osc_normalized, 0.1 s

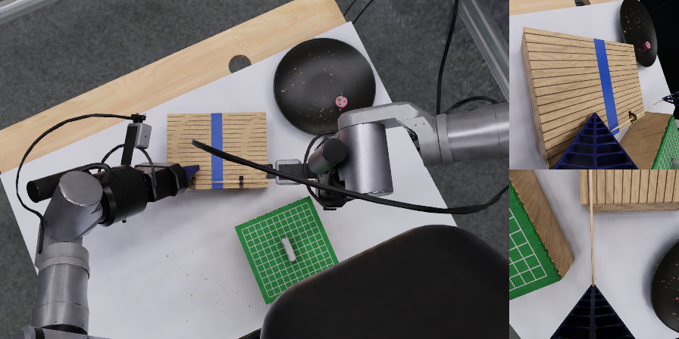R 261 -152 67, 7 16 -98, 91 -41 0, 1. L 384 54 68, 11 -73 -68, -45 -64 62, 0. Camera 171 29 1129, 15 -7 -99, -43 -90 0

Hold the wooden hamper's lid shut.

[0.023, 0.054, -0.001, 0.000, 0.000, 0.000, 1.00, 0.000, 0.000, 0.000, 0.000, 0.000, 0.000, 1.00]
